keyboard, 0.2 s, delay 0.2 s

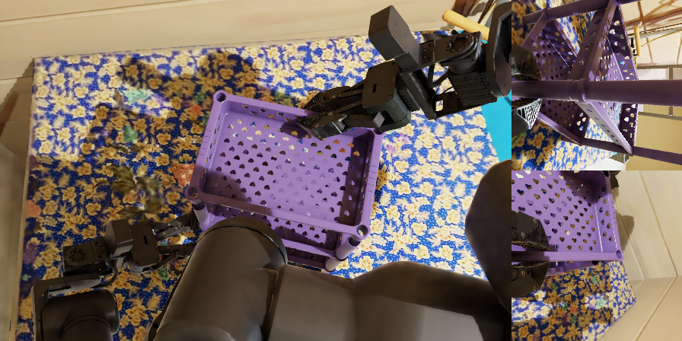R 84 681 339, -76 64 5, 23 19 96, 11. L -75 922 217, 89 34 32, 34 0 -94, 18. Camera 1030, 1 94 35, 100 -1 0

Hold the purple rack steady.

R> d76 r1 w62 i1 e8 j5 x11 L> x18
